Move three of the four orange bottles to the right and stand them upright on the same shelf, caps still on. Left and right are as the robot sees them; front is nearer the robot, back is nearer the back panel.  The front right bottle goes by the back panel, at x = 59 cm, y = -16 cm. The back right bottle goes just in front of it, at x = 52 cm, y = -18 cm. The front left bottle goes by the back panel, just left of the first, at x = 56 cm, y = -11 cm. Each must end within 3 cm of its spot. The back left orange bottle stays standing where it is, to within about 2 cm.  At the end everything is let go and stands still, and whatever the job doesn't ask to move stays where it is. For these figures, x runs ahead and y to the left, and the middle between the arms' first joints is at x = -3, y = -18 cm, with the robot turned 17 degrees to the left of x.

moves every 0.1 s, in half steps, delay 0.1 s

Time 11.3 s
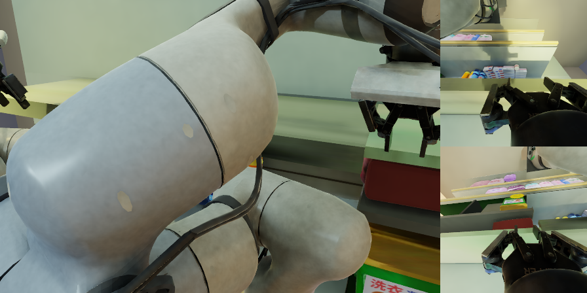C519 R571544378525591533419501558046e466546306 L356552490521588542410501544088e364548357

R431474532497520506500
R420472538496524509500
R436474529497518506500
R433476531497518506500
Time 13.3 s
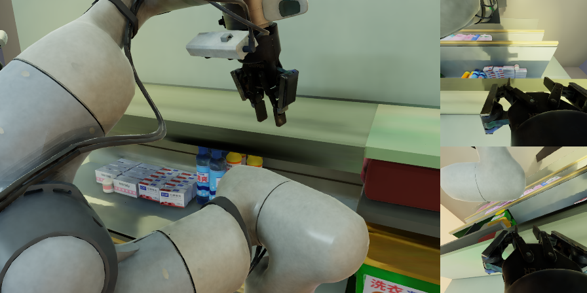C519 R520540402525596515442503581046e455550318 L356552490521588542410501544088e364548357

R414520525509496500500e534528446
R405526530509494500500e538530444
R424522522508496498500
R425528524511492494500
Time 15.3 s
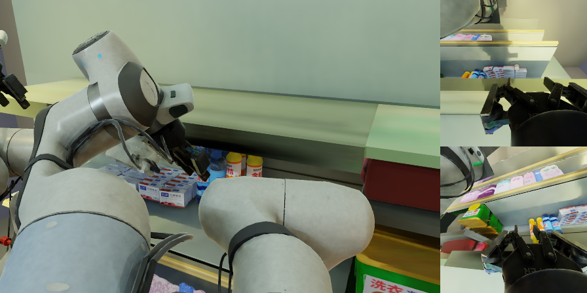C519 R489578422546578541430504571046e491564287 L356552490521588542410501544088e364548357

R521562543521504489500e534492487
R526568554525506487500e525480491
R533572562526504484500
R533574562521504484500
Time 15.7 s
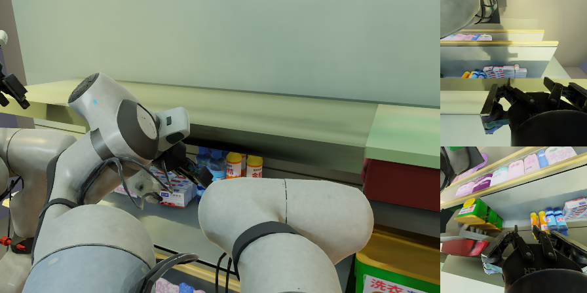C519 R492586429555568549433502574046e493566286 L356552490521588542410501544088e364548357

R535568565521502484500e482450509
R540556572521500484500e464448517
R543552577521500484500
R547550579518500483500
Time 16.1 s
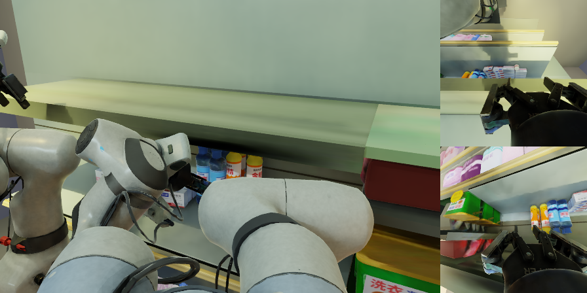C519 R497594439562554557432501573046e489563287 L356552490521588542410501544088e364548357

R536536560512502489500e435468535
R538528564515500490500e427480541
R537524569517498489500
R541526578519496485500
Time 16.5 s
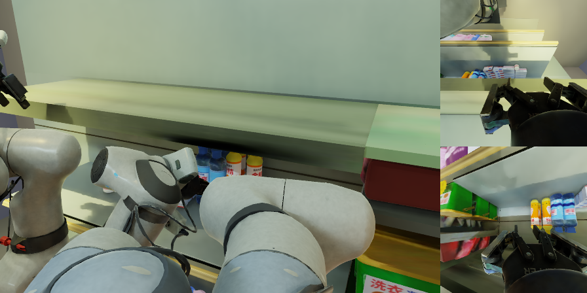C519 R502599449566544561431501573046e479561293 L356552490521588542410501544088e364548357

R536522560515498490500
R537516566515496490500
R534510573517494489500
R536508585520492487500e412538583
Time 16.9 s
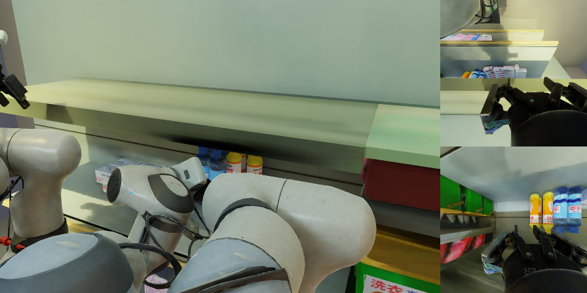C519 R508602459567534566429502571046e469563301 L356552490521588542410501544088e364548357

R531504567518496491500e431532571
R535496574519496488500
R532486582520492487500
R534478595523490483500
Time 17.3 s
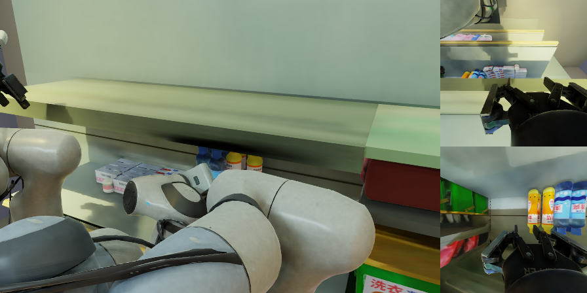C519 R512605469566527570427501568046e458566312 L356552490521588542410501544088e364548357

R531476576521492484500
R534468582519492485500
R528462587520488487500e453560604
R526458592520486487500
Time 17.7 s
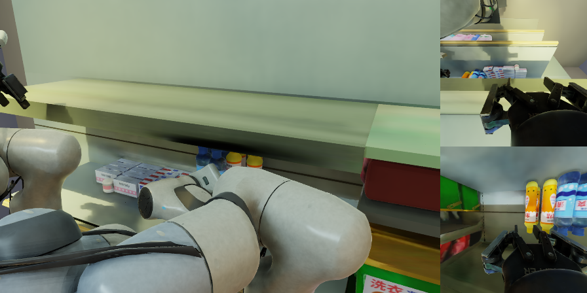C519 R516604480563519575423501564046e450571326 L356552490521588542410501544088e364548357

R527464576517488489500
R525448591513484491500
R520428607510478493500
R516434586505482493500
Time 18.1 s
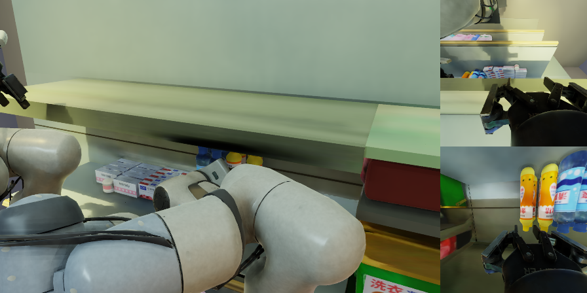C519 R519599492556511582418499557046e444573342 L356552490521588542410501544088e364548357

R517454559502490495500
R510480527
R494494506
R486496496
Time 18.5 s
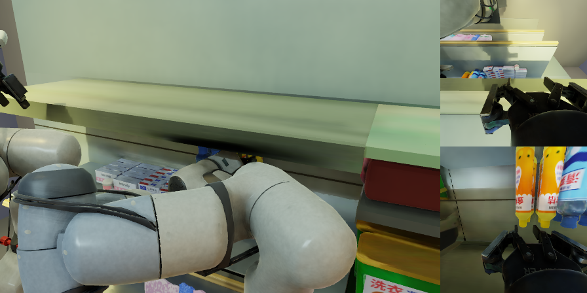C519 R522594500554509584416499554046e441571355 L356552490521588542410501544088e364548357

R489494492
R494492492
R499490494
R503490494
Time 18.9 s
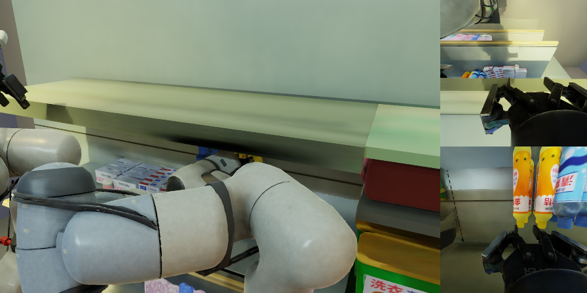C519 R520594500553509584415499553046e441570355 L356552490521588542410501544088e364548357

R503490494
R503490494
R503490494
R505490493
R519490515
R533490532
R544492545498502501500
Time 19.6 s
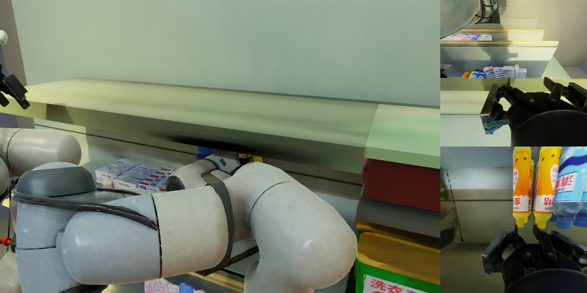C519 R521594500553509585415501553046e441570357 L356552490521588542410501544088e364548357

R544496549
R538498550
R529498546
R521498539
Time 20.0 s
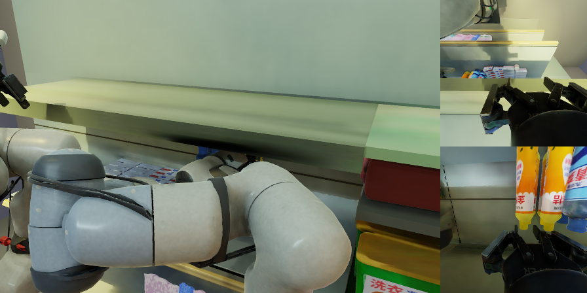C519 R527593506554510584416500554046e441568366 L356552490521588542410501544088e364548357

R517498532
R515498528
R514498527
R514498527
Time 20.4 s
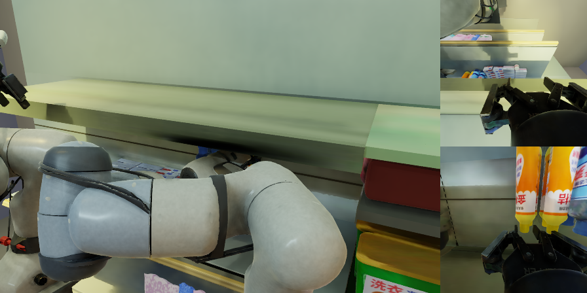C519 R529593509554510584416500554046e441567372 L356552490521588542410501544088e364548357

R514498527
R514496522
R511496517
R508496511
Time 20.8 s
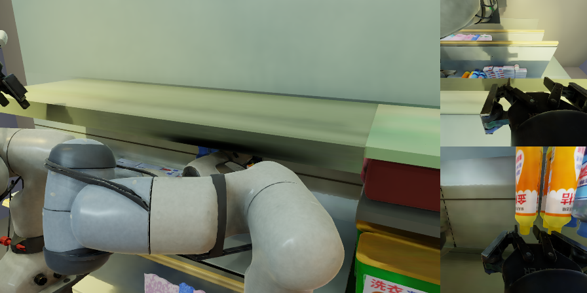C519 R530593511554510584416500554046e442567374 L356552490521588542410501544088e364548357

R506498511
R505498509
R505498509
R505498509
R505498509
R505498509
R506498508
R506498508
R506496508
R506496506
R504498507
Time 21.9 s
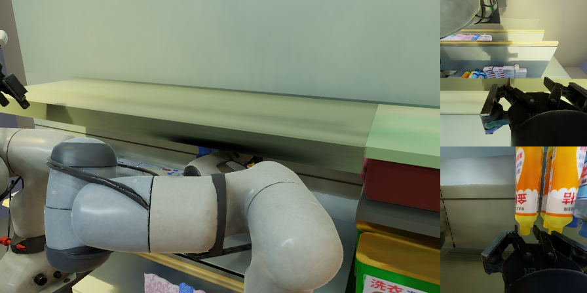C519 R530593512553510584416500554046e442567375 L356552490521588542410501544088e364548357

R504498507
R504498507
R506498506
R506498506
R506498506
R505498504
R505498504
R503498505
R503498505
R503500505
R503500505
R502500504
R502500504
R502500504
R502500504
R502500504
R502500504
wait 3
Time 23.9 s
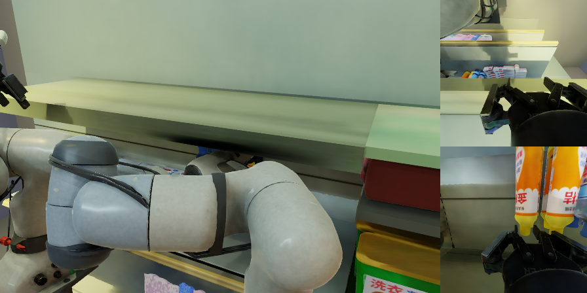C519 R530593513553510584416500554046e442566376 L356552490521588542410501544088e364548357

hold
hold
hold
R499498498500500500460
R500498500500500500460
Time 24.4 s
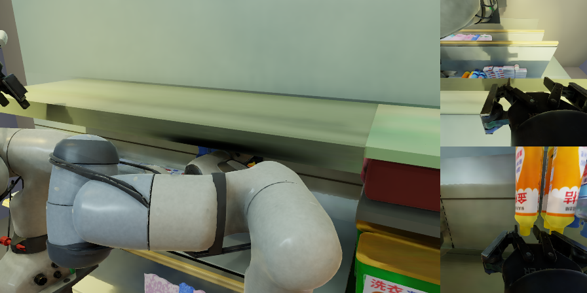C519 R530593513553510584416500554045e442566377 L356552490521588542410501544088e364548357

R501498497500500500460
R501500497500500500470
R501500497502500499472
R501500497502500499472
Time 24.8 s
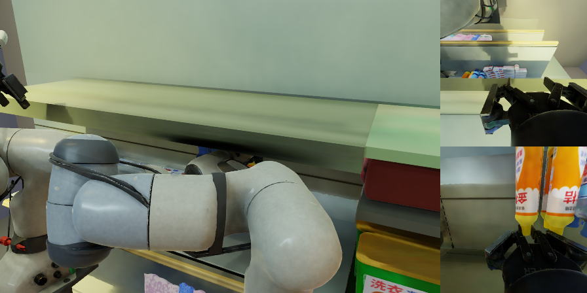C519 R530593513553510584416500554028e442566377 L356552490521588542410501544088e364548357

R501500497502500499472
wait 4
R501482497505500497490
R501466497509500495490
R516454492509504495490
R530444484509508495490
R559444480508514494490
R586448479508520494490
R576458485506518494490
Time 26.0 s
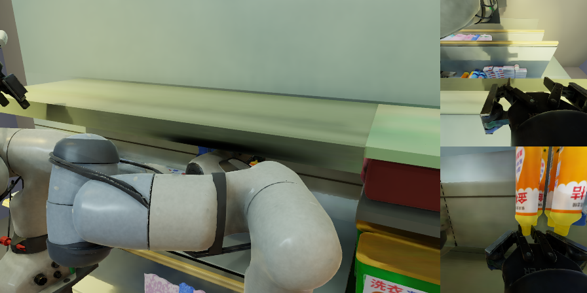C519 R535591511557509582418500557028e442566378 L356552490521588542410501544088e364548357

R584464492506518494490
R588464496506518494490
R581464500506518494490
R588464503506518494490
